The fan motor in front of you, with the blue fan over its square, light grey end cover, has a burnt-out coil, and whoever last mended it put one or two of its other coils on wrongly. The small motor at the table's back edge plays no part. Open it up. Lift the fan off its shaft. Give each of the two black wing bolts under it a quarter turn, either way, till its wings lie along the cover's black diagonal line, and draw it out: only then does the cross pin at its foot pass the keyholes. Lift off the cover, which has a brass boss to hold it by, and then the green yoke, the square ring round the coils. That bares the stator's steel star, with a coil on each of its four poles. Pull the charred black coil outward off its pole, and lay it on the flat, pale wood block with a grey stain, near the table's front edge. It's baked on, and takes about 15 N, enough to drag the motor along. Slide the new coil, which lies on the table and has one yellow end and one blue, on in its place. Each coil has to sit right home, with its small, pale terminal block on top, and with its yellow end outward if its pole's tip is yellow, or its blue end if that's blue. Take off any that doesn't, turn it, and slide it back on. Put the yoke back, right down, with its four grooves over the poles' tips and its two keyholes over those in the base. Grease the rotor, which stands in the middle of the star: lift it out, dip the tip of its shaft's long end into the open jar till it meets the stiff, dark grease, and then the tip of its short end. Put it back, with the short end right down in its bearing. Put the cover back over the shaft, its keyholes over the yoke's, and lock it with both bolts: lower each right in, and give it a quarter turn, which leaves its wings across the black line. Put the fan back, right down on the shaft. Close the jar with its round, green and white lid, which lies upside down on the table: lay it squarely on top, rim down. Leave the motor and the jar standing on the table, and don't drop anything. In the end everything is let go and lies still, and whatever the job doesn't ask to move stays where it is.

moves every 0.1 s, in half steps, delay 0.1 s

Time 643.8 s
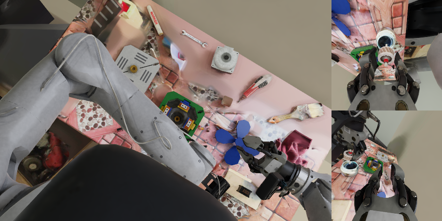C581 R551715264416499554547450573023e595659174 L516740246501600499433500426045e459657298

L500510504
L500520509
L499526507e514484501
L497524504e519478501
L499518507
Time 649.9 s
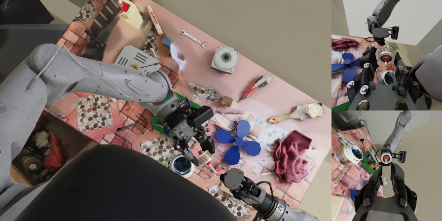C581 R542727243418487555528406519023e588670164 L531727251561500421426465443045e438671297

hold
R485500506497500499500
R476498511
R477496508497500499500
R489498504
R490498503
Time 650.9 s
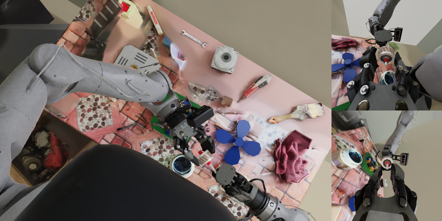C581 R536727246418488556528406521023e589669164 L531727251561500421426465443045e438671297

R489498506
R495498503500498500477
R498500501499500498477
R498502501499500498488e496504493
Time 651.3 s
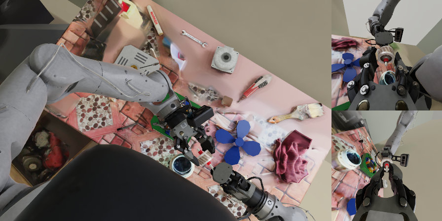C581 R534726247418489556527406521006e588670164 L531727251561500421426465443045e438671297

R499500498500500500495e496504493
R499500498501500502495
R499500498500498500495
hold
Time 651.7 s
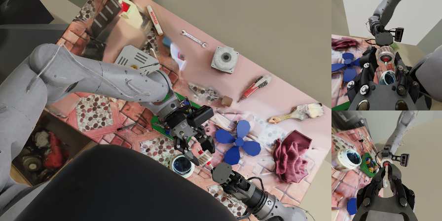C581 R534726247418489556527406521006e588670164 L531727251561500421426465443045e438671297

hold
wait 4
L500500500500500500518
L500500500500500500518
L500500500500500500515
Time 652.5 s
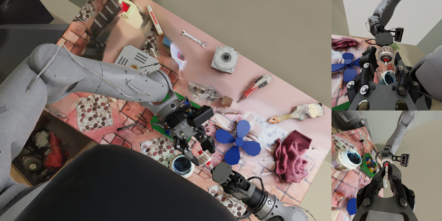C581 R534727246417489555526406522006e588670164 L532727252561499421426465443058e438671297

L497504499
L497504499
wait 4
L484502520
L468502542
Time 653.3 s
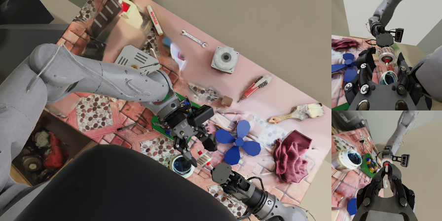C581 R534727246417489555527406521006e588669163 L530726252560499420425465444061e437669298

R513502491495502498495 L465506560512498509500
R527506478490502494495 L466506562522498515500e471442543
R513508486479502486495 L474496553526500518500e476428547
R492508498472502481495 L478500544530502522500
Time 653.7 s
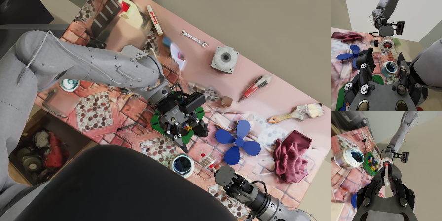C581 R537729244418499557522407530006e590666161 L524728264560515422429465439061e432662304

R480498502472502481495 L481496540530502522500
R480498502471502480495 L482496542530500522500
R480498502471502480495 L485496543530500522500
R480496504471502480495 L482496542530500522500e495428521
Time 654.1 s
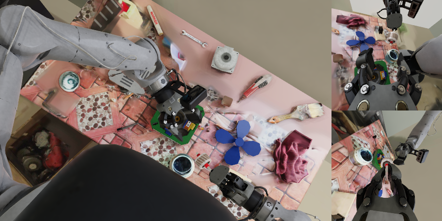C581 R533730245421524556510414551006e593658156 L520729272555543428435468431061e429648310

R480496504472502481495 L484496541530500522500e501430518
R480496504472502481495 L480496543530502522500
R480498504471502480495 L484496538528502519500
R479496507472502481495 L487496535526500518500
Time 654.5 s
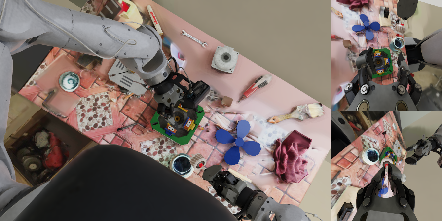C581 R529732245428549549500429570006e594653155 L517729281546565440440474425061e429637313

R478494510473502480495 L493496517513500511500
R478494510473502480495 L498496505
R474492510474502482495
R474494512473500480495
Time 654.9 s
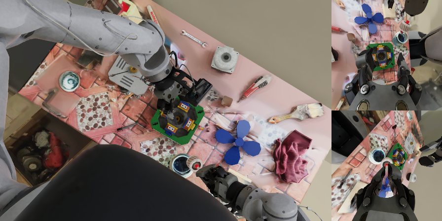C581 R525734246438569537493448585006e595654159 L516729283543571444441475423061e429632313

R472496511472500481495
R473494513474500482495e495538557
R473494513474500482495
R473496513473500483495
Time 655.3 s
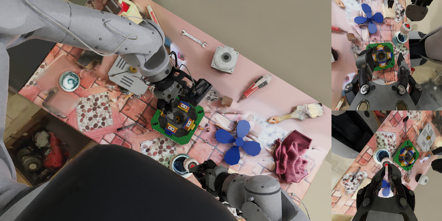C581 R522735246450584520489470595006e594659169 L516729283543571444441475423061e429632313

R478496510485498490495
R484496513491498491495e503492560
R488500507483502489495e505484572
R489500508482500485495
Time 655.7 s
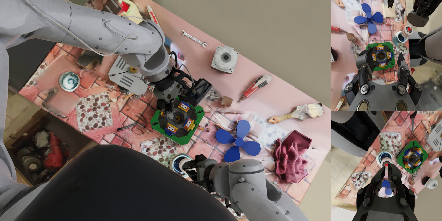C581 R518735246456590508488485598006e593662181 L516729283543571444441475423061e429632313

R487500509482500485495 Le509490500
R483500507482498487495 Le509490500
R489500508488498491495e493476566
R495500507495498496495e500478537
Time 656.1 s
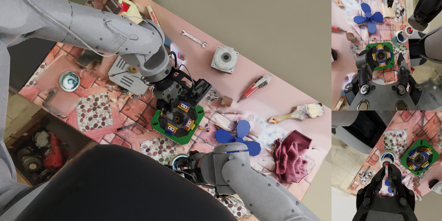C581 R515735247464593497489499599006e592660193 L515729283542571444441475423061e430631313

R502500504
hold
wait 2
R500510500
R498520501
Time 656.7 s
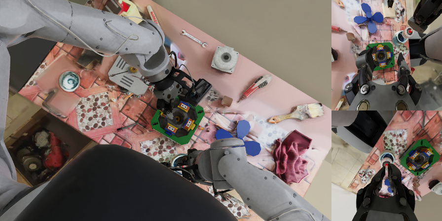C581 R516735248466594497488499599006e592658197 L515729283543571444441475423061e430631313

R496524497
R495522496e499496510
R497520495e501490511
R502514499
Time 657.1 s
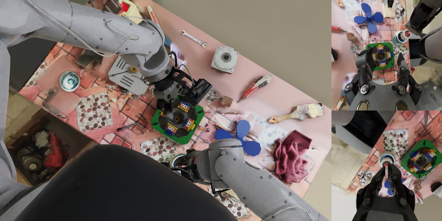C581 R515740247465594496488500599006e592659197 L515729283543571444441475423061e430631313

R501512502
R498514501
R499516498e500492512
R498512496e501486513
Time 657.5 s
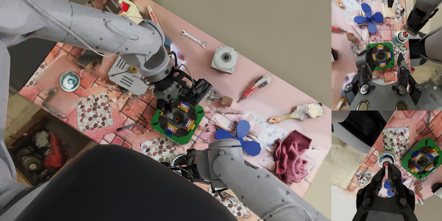C581 R515742248465593496488499599006e591658199 L515729283543571444441475423061e430631313

R502506499
R502506499
R504506498
R504506498
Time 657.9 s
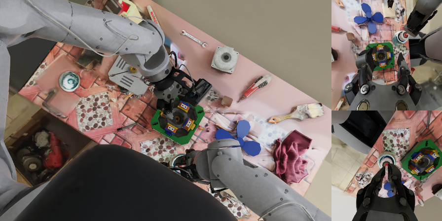C581 R515743248465593496487499599006e592657200 L515729283543571444441475423061e430631313

R504506498
R504506498
R504506498
R504506498
R504506498
R504506498
R504506498
R504506498
R504506498
R504506498 L489510513506500503477
R504506498 L476518527511500508477
R504490498 L462526539516498512486
R504474498 L455532547519498514500
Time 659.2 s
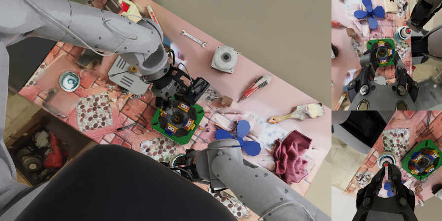C581 R515742248465594496487500599006e592656200 L512732288540577450443478421040e429630313

R502466499e509466509 L454530546518500515500
R501468522502502499495e504466520 L456530545518498515500
R502474540502504499495 L454532550520498516500
R498476547 L454530546518498515500
